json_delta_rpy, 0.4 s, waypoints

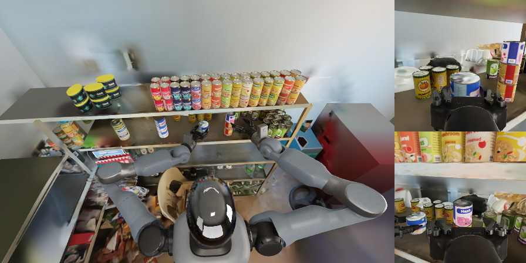R 604 -225 185, 91 33 -26, 35 -94 0, 83. L 654 -21 96, 86 -47 -21, -48 -88 0, 65. Camera -127 27 923, 67 0 -74, -4 -100 -3

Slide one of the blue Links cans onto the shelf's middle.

{"right": {"position": {"x": -0.1, "y": -0.4, "z": -0.4}, "rotation": {"roll": -0.1, "pitch": -0.1, "yaw": 0.0}}, "left": {"position": {"x": 4.4, "y": -65.0, "z": -48.8}, "rotation": {"roll": -0.4, "pitch": 0.1, "yaw": -1.2}, "grip": 0.51}}
